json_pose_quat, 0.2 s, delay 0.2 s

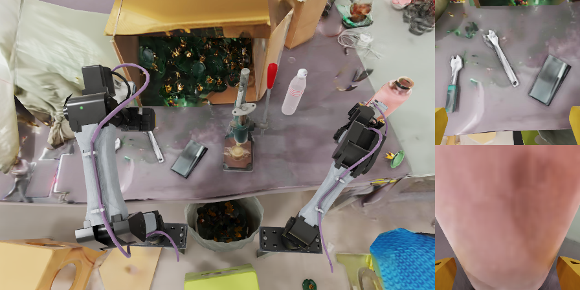R 502 -601 54, 63 -73 -25, -76 -65 -3, 77. L 270 278 314, 47 1 -88, 2 -100 1, 93. Camera -114 17 929, 46 1 -89, 4 -100 0
{"right": {"position": [0.502, -0.601, 0.054], "rotation": [0.247, 0.715, -0.339, 0.560], "gripper": 0.077}, "left": {"position": [0.270, 0.278, 0.314], "rotation": [0.001, -0.970, -0.013, -0.243], "gripper": 0.093}}

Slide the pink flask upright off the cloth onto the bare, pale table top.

{"right": {"position": [0.510, -0.660, 0.047], "rotation": [0.251, 0.729, -0.330, 0.545], "gripper": 0.076}, "left": {"position": [0.270, 0.277, 0.314]}}
